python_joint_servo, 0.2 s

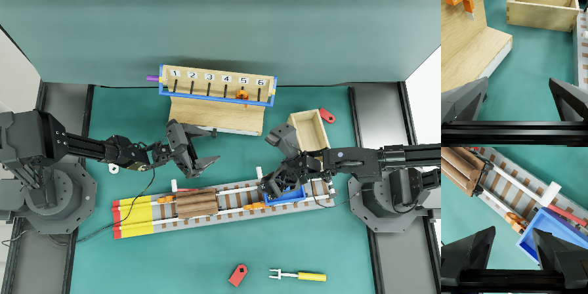R joints -3 -16 41 6 30 46, 10 -107 156, -2 53 -85, 57 -69 -44, 42. L joints 16 11 50 -6 -41 1, 133 34 101, 31 -89 -34, -94 -34 5, 69. Camera -198 26 1035, 33 -2 -94, -1 -100 1
right.servo_j([-0.055, -0.272, 0.709, 0.098, 0.524, 0.810])
right.gripper.move(0.042)
left.servo_j([0.282, 0.191, 0.874, -0.106, -0.716, 0.016])
left.gripper.move(0.069)

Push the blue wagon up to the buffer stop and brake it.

right.servo_j([-0.129, -0.242, 0.632, 0.122, 0.658, 0.903])
right.gripper.move(0.041)
